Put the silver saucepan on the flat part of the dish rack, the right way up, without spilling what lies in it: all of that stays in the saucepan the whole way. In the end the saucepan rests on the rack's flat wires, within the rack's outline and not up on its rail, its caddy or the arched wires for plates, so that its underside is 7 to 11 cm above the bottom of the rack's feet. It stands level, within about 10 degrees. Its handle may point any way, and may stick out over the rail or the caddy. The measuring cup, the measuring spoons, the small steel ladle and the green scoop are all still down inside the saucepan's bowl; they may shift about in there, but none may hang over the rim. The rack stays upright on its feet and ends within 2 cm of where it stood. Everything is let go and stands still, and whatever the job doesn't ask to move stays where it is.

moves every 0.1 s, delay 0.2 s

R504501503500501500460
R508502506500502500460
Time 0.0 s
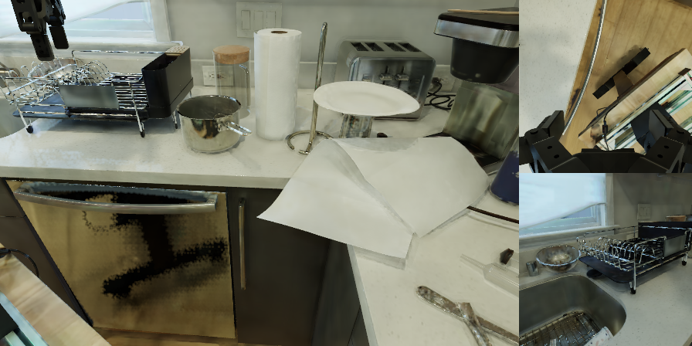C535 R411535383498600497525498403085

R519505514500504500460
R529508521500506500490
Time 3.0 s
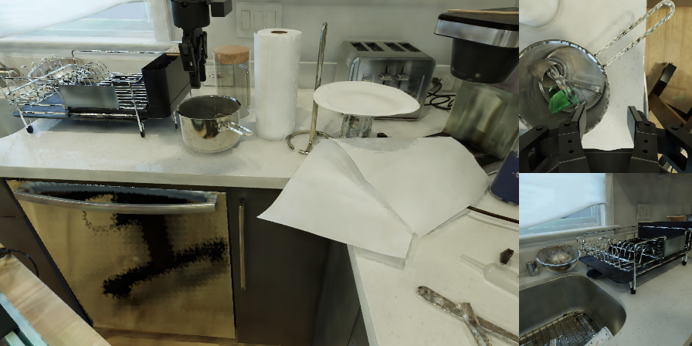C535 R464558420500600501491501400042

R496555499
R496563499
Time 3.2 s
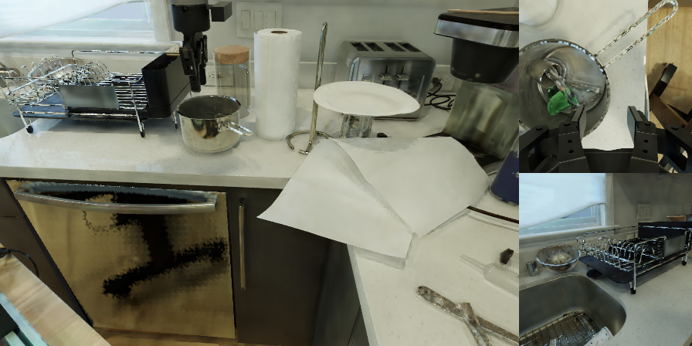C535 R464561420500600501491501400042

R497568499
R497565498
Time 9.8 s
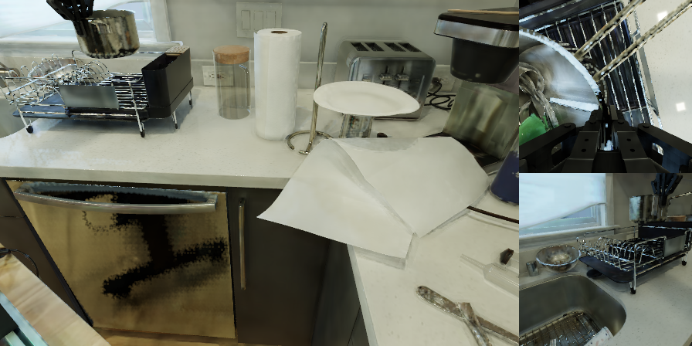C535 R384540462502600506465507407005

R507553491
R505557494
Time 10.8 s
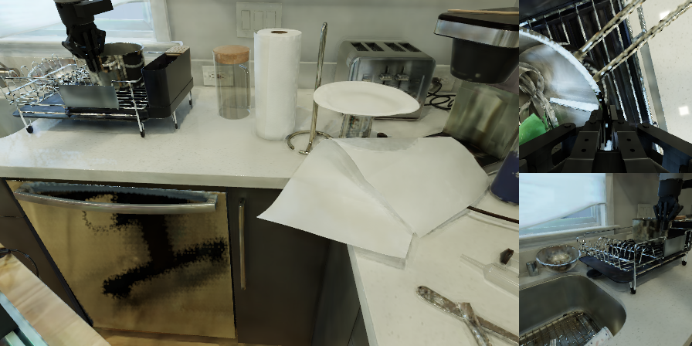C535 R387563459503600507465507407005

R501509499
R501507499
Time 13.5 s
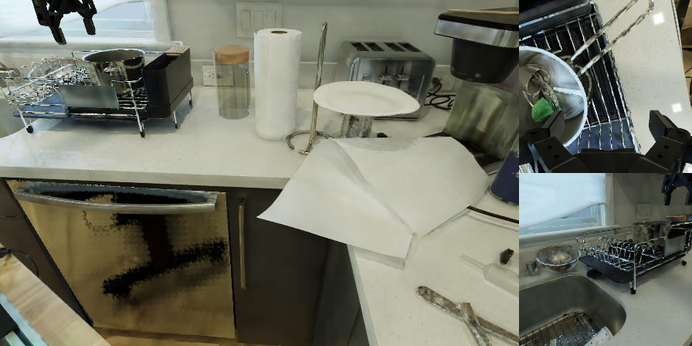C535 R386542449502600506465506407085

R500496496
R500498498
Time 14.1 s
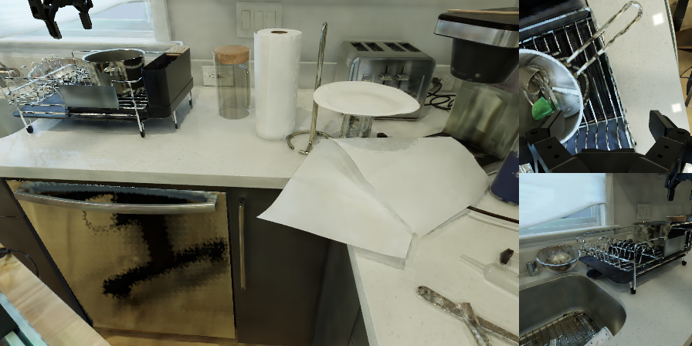C535 R386539447502600507465507407085

hold
hold
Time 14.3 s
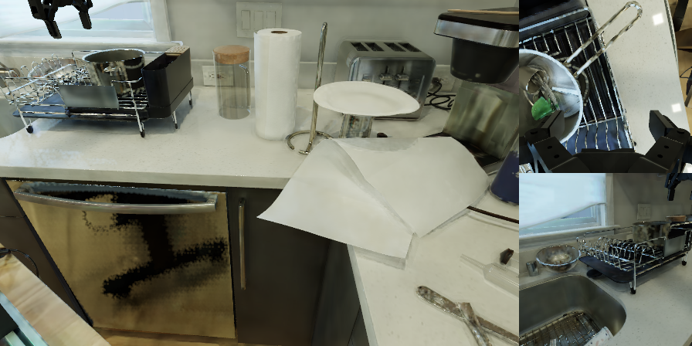C535 R386539447502600507465507407085

hold
hold
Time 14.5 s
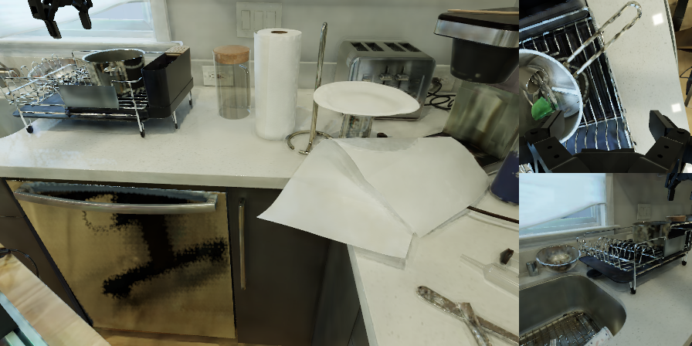C535 R386539447502600507465507407085

hold
hold
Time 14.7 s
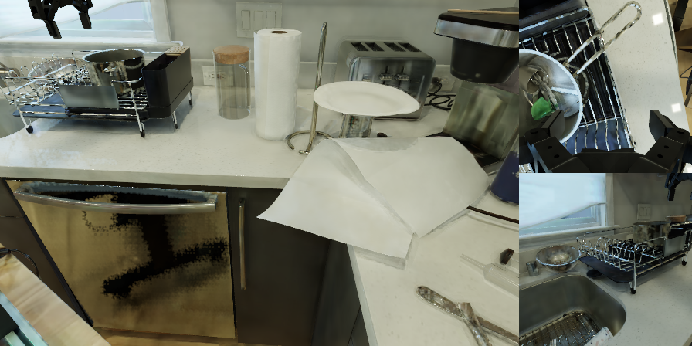C535 R386539447502600507465507407085

hold
hold
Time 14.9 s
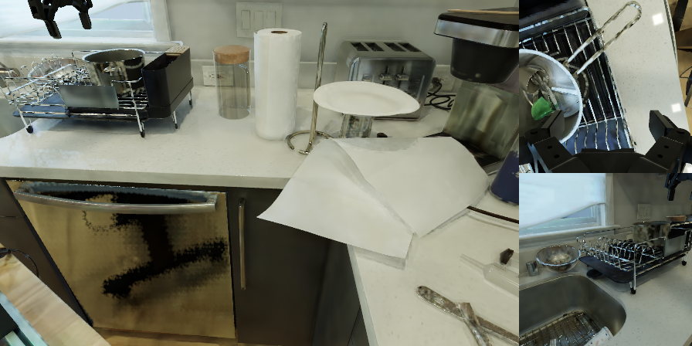C535 R386539447502600507465507407085

hold
hold
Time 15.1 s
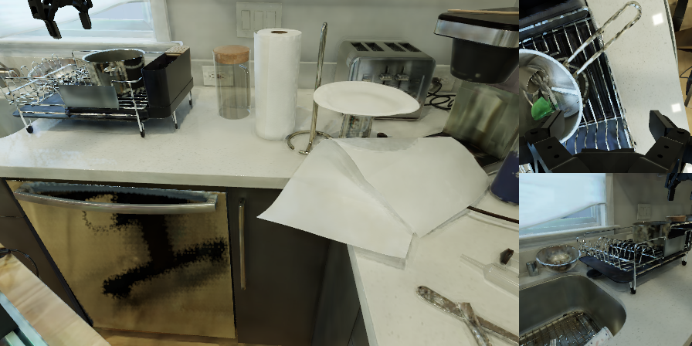C535 R386539447502600507465507407085

done
